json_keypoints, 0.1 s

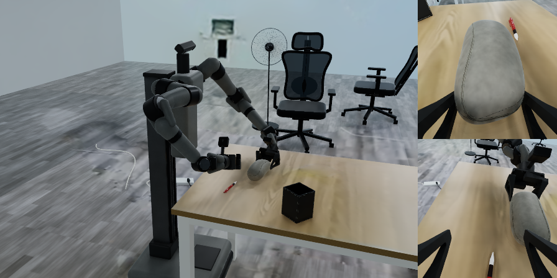R 305 -155 117, 7 94 -32, 99 -3 13, 88. L 433 19 36, -19 -90 -40, -98 21 -1, 74. Base. Camera 704 -1771 830, -28 90 -34, 96 30 0
{"right": {"points": [296.6, -267.9, 155.7, 251.4, -153.0, 110.1, 358.4, -156.2, 123.9]}, "left": {"points": [455.1, 126.8, 84.2, 386.5, 28.9, 36.1, 478.6, 9.3, 36.7]}, "base": [0.0, 0.0, 0.000]}

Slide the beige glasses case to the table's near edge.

{"right": {"points": [296.8, -257.8, 145.2, 250.5, -142.9, 99.7, 359.5, -146.1, 113.6]}, "left": {"points": [414.1, 141.3, 81.9, 355.6, 39.8, 32.8, 438.1, 26.6, 32.8]}}
